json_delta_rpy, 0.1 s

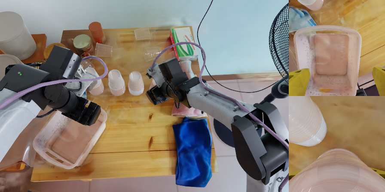R 430 -30 42, 42 35 -84, 65 -76 1, 61. L 280 209 201, 18 -8 -98, -41 -91 0, 84. Camera 45 10 795, 43 1 -90, 3 -100 0

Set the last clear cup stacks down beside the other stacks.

{"right": {"position": {"x": 2.0, "y": 1.2, "z": -4.1}, "rotation": {"roll": -0.1, "pitch": 0.1, "yaw": -0.1}, "grip": 0.62}, "left": {"grip": 0.90}}
